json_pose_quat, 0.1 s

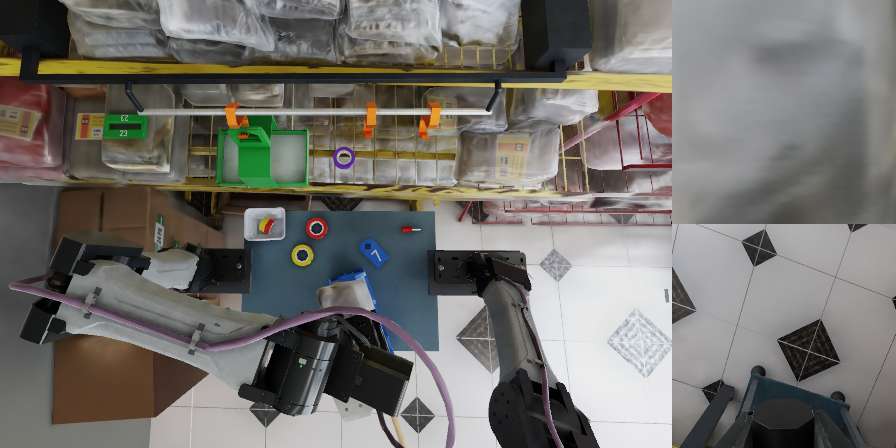R -483 -176 101, -25 -9 -96, -33 94 -1, 22. L -119 -24 210, -12 -23 -96, -33 93 -18, 64. Camera 0 -4 775, 13 2 -99, 1 -100 -2
{"right": {"position": [-0.483, -0.176, 0.101], "rotation": [0.134, 0.165, -0.977, 0.026], "gripper": 0.022}, "left": {"position": [-0.119, -0.024, 0.210], "rotation": [0.081, 0.159, -0.978, 0.107], "gripper": 0.064}}

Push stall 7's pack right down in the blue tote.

{"right": {"position": [-0.484, -0.176, 0.101], "rotation": [0.134, 0.164, -0.977, 0.025], "gripper": 0.020}, "left": {"position": [-0.120, -0.033, 0.221], "rotation": [0.102, 0.163, -0.972, 0.134], "gripper": 0.023}}
